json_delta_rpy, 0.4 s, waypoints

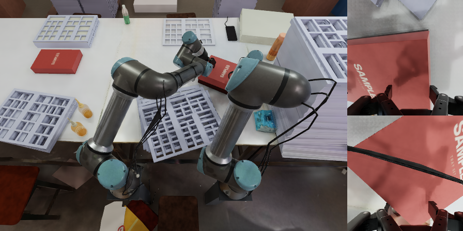R 662 -434 88, 44 -21 -87, 82 50 29, 72. L 752 -209 88, 18 -51 -84, 60 73 -32, 72. Camera -171 19 984, 51 1 -86, 1 -100 -1

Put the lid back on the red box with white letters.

{"right": {"position": {"x": 0.2, "y": 2.2, "z": -16.5}, "rotation": {"roll": 0.1, "pitch": 0.1, "yaw": 0.3}}, "left": {"position": {"x": -1.6, "y": -3.2, "z": -18.1}, "rotation": {"roll": -0.4, "pitch": 0.5, "yaw": -0.1}}}
